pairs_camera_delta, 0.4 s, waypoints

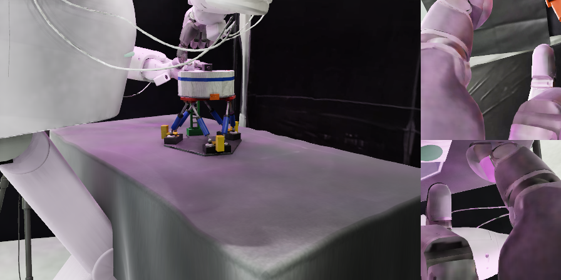R -75 -227 1041, -28 88 39, -21 34 -92, 24, tips -49 -80 195, -46 -111 194, -27 -78 95, -8 -80 90, 11 -87 79. L -45 -242 1245, 29 25 -93, 88 31 36, 43, tips -54 69 195, -53 122 195, -30 81 94, -8 84 90, 10 90 79. Camera 267, 0 -98 -22

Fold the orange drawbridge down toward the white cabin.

R: position x=+1 y=-58 z=-33 rotation rx=+2.6 ry=-0.9 rz=-3.9 grip=+3 thumb thumb_x=+0 thumb_y=+0 thumb_z=+0 index index_x=+0 index_y=+1 index_z=+0 | L: position x=+0 y=+0 z=+0 rotation rx=+0.5 ry=-0.1 rz=+0.8 grip=+3 thumb thumb_x=+0 thumb_y=+0 thumb_z=+0 index index_x=+0 index_y=-1 index_z=+0 middle middle_x=+0 middle_y=+0 middle_z=+0
